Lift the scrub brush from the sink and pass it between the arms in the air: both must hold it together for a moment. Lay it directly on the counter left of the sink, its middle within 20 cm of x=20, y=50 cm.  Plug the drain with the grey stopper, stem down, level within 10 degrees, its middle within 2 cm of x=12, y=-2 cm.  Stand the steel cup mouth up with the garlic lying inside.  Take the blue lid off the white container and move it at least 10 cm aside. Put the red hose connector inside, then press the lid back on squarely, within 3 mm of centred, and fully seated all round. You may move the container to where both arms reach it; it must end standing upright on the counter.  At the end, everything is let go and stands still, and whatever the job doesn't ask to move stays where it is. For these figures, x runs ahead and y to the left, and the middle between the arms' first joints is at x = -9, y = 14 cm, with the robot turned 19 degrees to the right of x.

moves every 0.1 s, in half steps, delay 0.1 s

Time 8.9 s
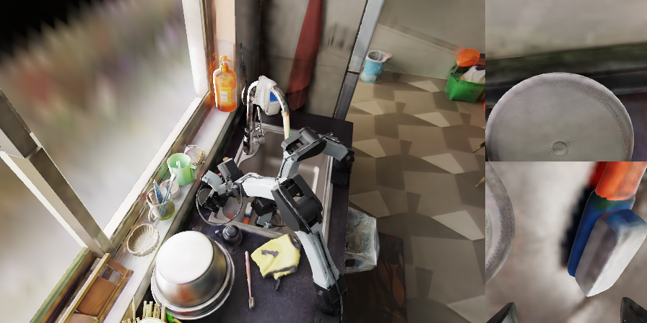C547 R518785442458581541412453502062 L465734420435572524536502593098

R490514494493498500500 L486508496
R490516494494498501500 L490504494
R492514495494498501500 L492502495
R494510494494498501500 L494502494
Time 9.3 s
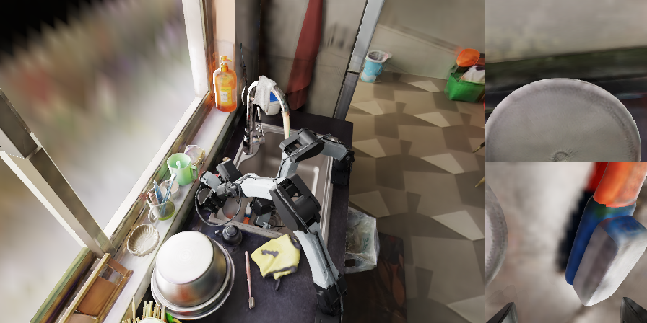C547 R516787443458581541412453502062 L464734420434572524536501593098

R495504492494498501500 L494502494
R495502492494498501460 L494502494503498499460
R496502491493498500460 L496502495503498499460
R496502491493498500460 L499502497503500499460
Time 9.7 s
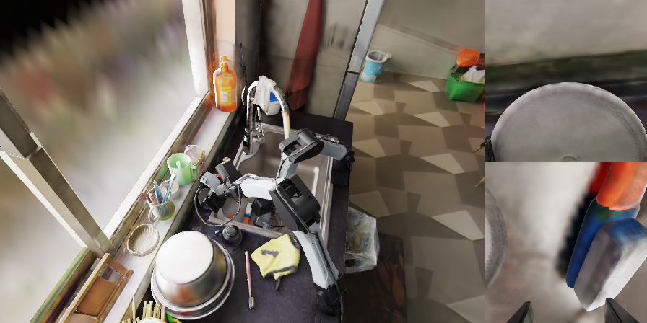C547 R516787442457581541412453501023 L463734419434571524535501594085

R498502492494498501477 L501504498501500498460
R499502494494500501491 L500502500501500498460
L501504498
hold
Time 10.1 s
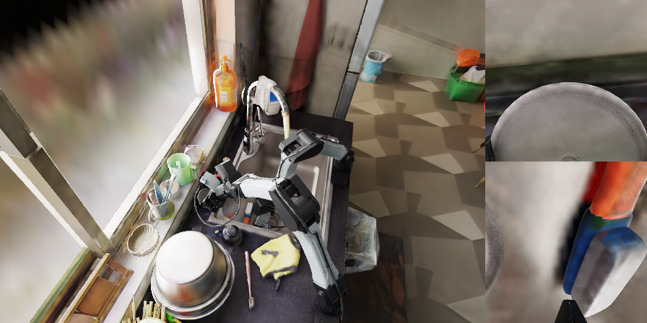C547 R515787441457582538412452502000 L463734419434571524535501594085

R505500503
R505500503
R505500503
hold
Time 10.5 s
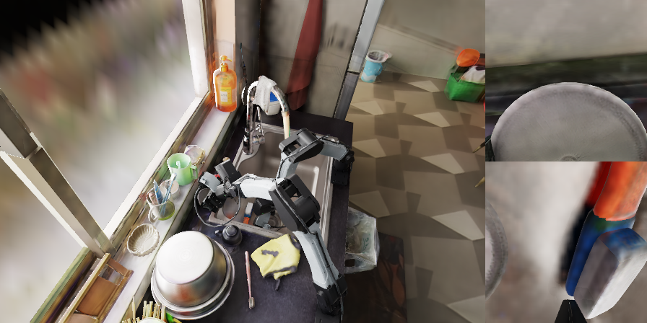C547 R516788442457582538412453502000 L463734419434571524535501594085

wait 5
R505482492
R511466483
R505460477500500500540
R492456471499500502540
R478464472499498502538
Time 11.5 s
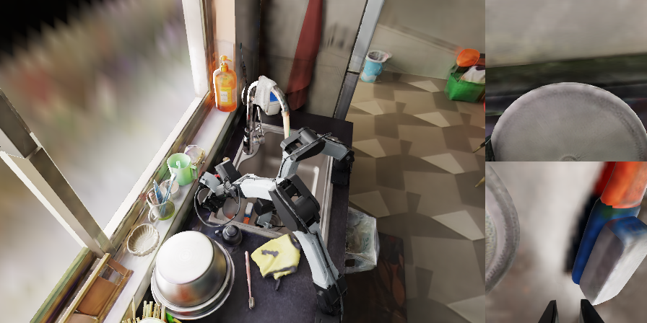C547 R517785440458582538411454503042 L463734419434571524535501594085

R467474474499498502514
R462484478499498502507
R463492484
R470510495
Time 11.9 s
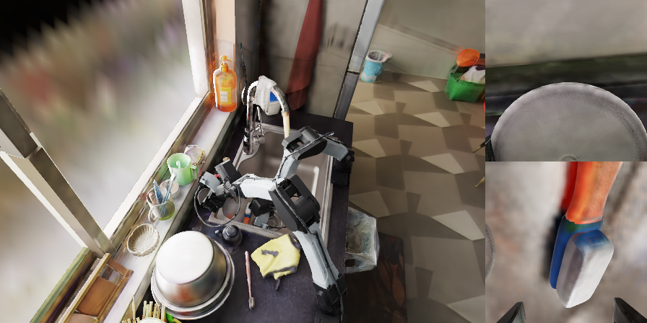C547 R512782437456582537412452503052 L463734419434571524535501594085

R479524503
R489530510503498495500
R491530511
R488524504
